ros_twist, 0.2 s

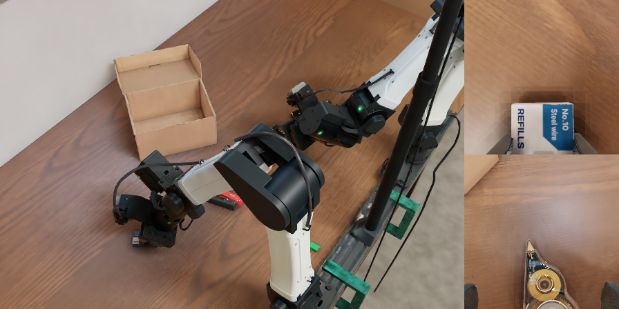R 267 -111 85, 85 -15 -50, -17 -99 0, 64. L 351 289 16, 41 29 -86, 56 -83 -1, 30. Camera -117 601 956, 38 -50 -78, -80 -61 0

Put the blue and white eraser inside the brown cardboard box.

right_twist: {linear: {x: 0.000, y: 0.000, z: -0.002}, angular: {x: 0.00, y: 0.00, z: 0.00}}
right_gripper: {position: 0.065}
left_twist: {linear: {x: -0.010, y: -0.001, z: 0.147}, angular: {x: 0.01, y: 0.06, z: -0.01}}
left_gripper: {position: 0.000}
